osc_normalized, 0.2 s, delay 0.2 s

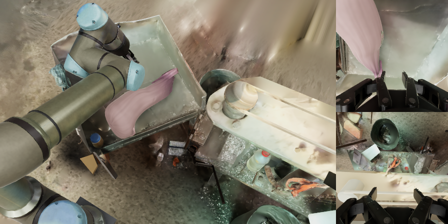R 378 -319 428, 49 1 -87, -2 100 0, 88. L 585 407 222, 39 -4 -92, 40 91 13, 44. Camera 82 -28 991, 42 23 -88, 48 -88 0

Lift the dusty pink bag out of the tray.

[0.000, 0.000, 0.000, 0.000, 0.000, 0.000, -1.00, 0.115, -0.212, -0.100, 0.102, -0.040, -0.019, -0.01]
